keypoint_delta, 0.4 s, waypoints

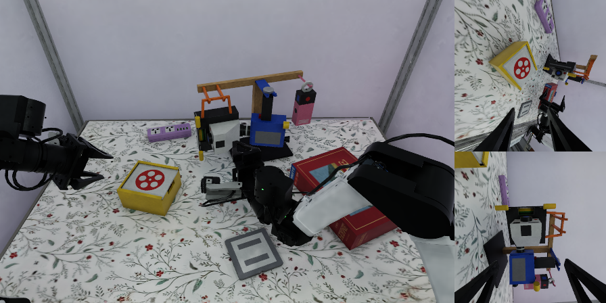R 17 500 554, -36 -1 93, 0 -100 -1, 93. L -287 448 475, 53 67 52, 46 -74 49, 49. Camera 647, -1 65 76, 100 1 0

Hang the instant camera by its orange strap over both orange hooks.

done
